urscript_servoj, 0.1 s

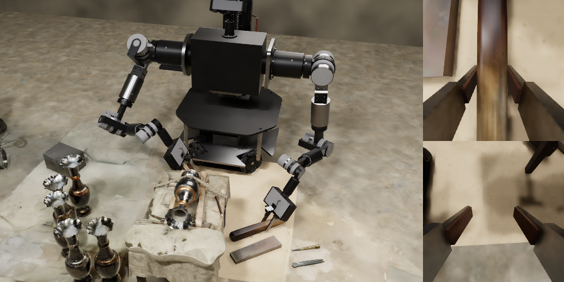R joints 133 -76 -132 -96 61 94 -35, 352 -105 162, 0 50 -87, 100 0 -1, 58. L joints -86 -85 118 -109 -14 73 21, 465 282 25, 34 -41 -85, -76 -65 0, 35. Camera 1856 374 1426, -80 -20 -56, -24 97 0
servoj([2.3223, -1.3327, -2.3085, -1.6779, 1.0601, 1.6346, -0.6138]) # right
rq_move(57) # right
servoj([-1.4948, -1.4752, 2.0623, -1.9034, -0.2441, 1.2665, 0.3677]) # left
rq_move(133) # left

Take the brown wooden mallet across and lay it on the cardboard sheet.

rq_move(61) # right
servoj([-1.4949, -1.4775, 2.0597, -1.8961, -0.2446, 1.2611, 0.3729]) # left
rq_move(68) # left
